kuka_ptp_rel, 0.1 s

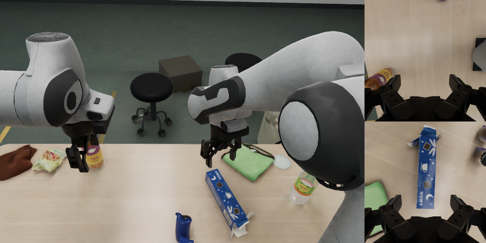R joints 6 9 8 -128 -2 118 124, 445 -139 145, -30 -8 -95, -43 90 6, 85. L joints -1 -41 0 -154 -1 112 45, 324 242 302, -2 -2 -100, -100 1 2, 85. Camera -98 5 839, 73 -1 -69, 2 -100 3

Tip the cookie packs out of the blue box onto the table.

END
